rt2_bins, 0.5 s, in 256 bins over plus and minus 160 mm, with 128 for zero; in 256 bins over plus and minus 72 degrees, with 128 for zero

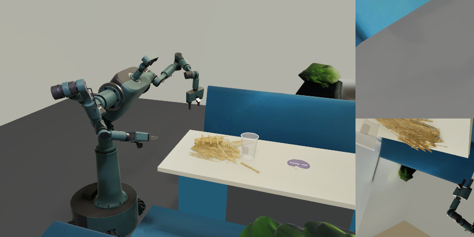R 526 -306 184, 55 77 -32, -83 45 -33, 86. L 537 546 109, -11 21 -97, -52 -84 -13, 86. Base. Camera 1152 -1732 865, -29 89 -34, 95 31 0

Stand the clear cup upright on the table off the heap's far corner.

0 128 128 128 128 128 128 0 128 128 128 128 128 128 0 147 125 128
